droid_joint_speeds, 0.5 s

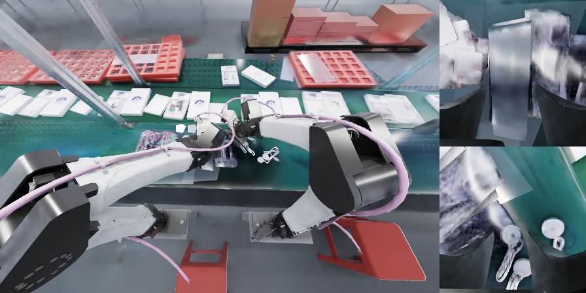R joints 18 107 61 -15 -21 -33, 366 -64 22, 31 48 -82, 83 -55 -1, 46. L joints -39 90 46 -17 -26 -39, 288 68 46, 61 8 -79, 11 -99 -1, 71. Camera 53 -1 571, 45 1 -90, 3 -100 0

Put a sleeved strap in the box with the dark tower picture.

[0.00, 0.01, 0.00, 0.01, -0.01, 0.00, 0.80, -0.01, -0.01, 0.00, -0.01, 0.00, -0.01, 0.58]
